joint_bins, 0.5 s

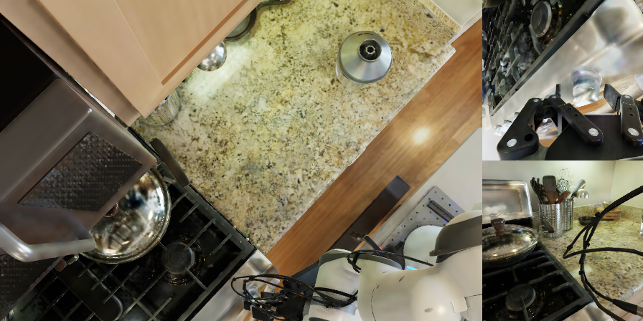R joints 33 11 31 -153 -145 142 55, 239 420 15, 58 51 -63, -28 -61 -74, 67. Camera 403 317 1343, 9 -9 -99, -69 -72 0

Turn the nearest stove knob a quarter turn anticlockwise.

131 108 130 115 128 136 138 192
